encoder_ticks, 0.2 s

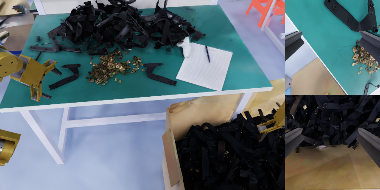R joints -47 39 86 -99 58 136 27, 428 -474 -53, -1 0 -100, 0 -100 0, 90. L joints 11 66 -56 -76 -42 111 -106, 647 391 73, 46 -12 -88, 80 -38 47, 91. Camera 9 50 739, 65 -2 -76, -4 -100 -1
1511,2496,3026,924,2705,3592,2359,90,2169,2800,1416,1179,1566,3312,846,91

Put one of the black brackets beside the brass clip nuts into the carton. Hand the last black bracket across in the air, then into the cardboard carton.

1510,2493,3026,927,2704,3590,2356,90,2093,2855,1441,1292,1666,3240,740,91
